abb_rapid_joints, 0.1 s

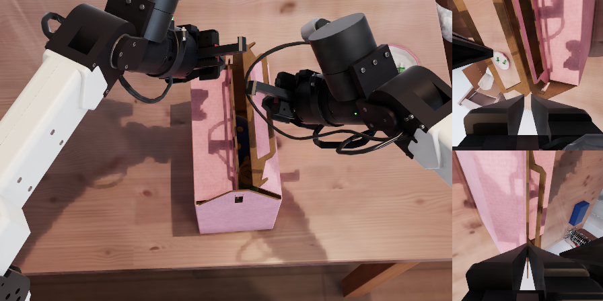R joints 33 91 84 -45 -12 43, 332 -44 244, 39 52 -76, -1 83 56, 3. L joints -31 105 108 -57 16 -28, 385 23 263, 33 -53 -78, 22 85 -49, 8. Camera -2 29 885, 39 -2 -92, -4 -100 0
T_ROB_R: MoveAbsJ [32.7,91.2,83.8,-44.8,-11.6,43.2], vmax, fine, tool0;
T_ROB_R: g_MoveTo 2.6;
T_ROB_L: MoveAbsJ [-31.1,105.0,108.4,-56.8,16.2,-27.8], vmax, fine, tool0;
T_ROB_L: g_MoveTo 8.4;

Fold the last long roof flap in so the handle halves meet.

T_ROB_R: MoveAbsJ [39.3,98.5,92.5,-52.3,-0.1,43.9], vmax, fine, tool0;
T_ROB_R: g_MoveTo 0.0;
T_ROB_L: MoveAbsJ [-25.3,107.8,107.9,-51.2,30.1,-21.5], vmax, fine, tool0;
T_ROB_L: g_MoveTo 7.2;
